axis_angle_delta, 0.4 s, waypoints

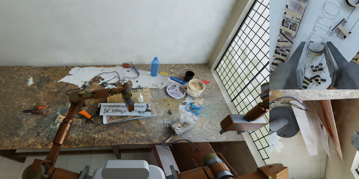R 196 -532 333, -1 2 -100, -1 -100 -2, 84. L 521 29 43, -3 -2 -100, -91 -40 4, 17. Camera -85 -40 1053, 63 1 -78, 0 -100 -2

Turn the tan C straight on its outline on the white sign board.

right position: 0.0 0.0 0.0
left position: 0.3 -0.1 -0.2; rotation: 0.00 0.00 -1.00 15.1; gripper: 1.6
